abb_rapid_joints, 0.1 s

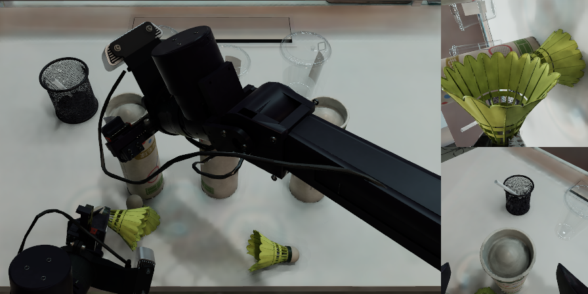R joints 47 115 107 -23 1 0, 406 128 242, 58 62 -53, 73 -68 -2, 87. L joints -30 69 12 37 -18 95, 311 189 97, 92 -17 -35, -31 25 -92, 16. Camera -4 9 702, 59 1 -81, 1 -100 -1
T_ROB_R: MoveAbsJ [47.0,114.8,107.1,-23.2,0.9,-0.3], vmax, fine, tool0;
T_ROB_R: g_MoveTo 87.3;
T_ROB_L: MoveAbsJ [-29.7,68.9,11.7,36.9,-17.9,95.2], vmax, fine, tool0;
T_ROB_L: g_MoveTo 16.1;

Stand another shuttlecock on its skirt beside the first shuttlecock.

T_ROB_R: MoveAbsJ [47.0,114.6,107.6,-22.8,1.4,-0.5], vmax, fine, tool0;
T_ROB_L: MoveAbsJ [-37.8,76.6,8.5,53.0,-28.9,126.1], vmax, fine, tool0;
T_ROB_L: g_MoveTo 0.0;
